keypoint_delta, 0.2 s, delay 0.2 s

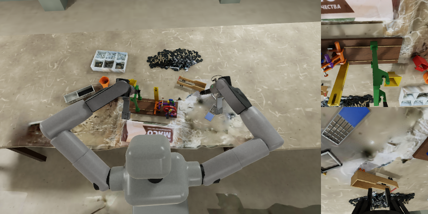R 266 994 640, -19 89 41, -97 -12 -19, 25. L -163 928 610, 6 86 51, -99 0 13, 27. Camera 1145, -1 88 48, 100 1 0

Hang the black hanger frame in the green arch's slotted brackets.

R534512519550507473543509515 L500500500495500500504500499
